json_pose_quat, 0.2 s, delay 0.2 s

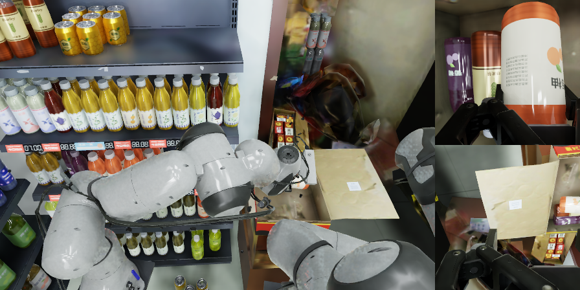R 289 -540 403, 47 2 -88, -4 100 0, 89. L 540 -255 71, 46 -14 -88, -89 -11 -45, 63. Camera -314 -95 1022, 73 12 -68, 17 -99 0
{"right": {"position": [0.289, -0.540, 0.403], "rotation": [0.245, -0.020, 0.969, 0.006], "gripper": 0.089}, "left": {"position": [0.540, -0.255, 0.071], "rotation": [0.111, -0.710, 0.659, -0.222], "gripper": 0.063}}

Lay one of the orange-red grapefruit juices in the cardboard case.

{"right": {"position": [0.289, -0.540, 0.402]}, "left": {"position": [0.554, -0.259, 0.023], "rotation": [0.136, -0.698, 0.658, -0.246], "gripper": 0.024}}
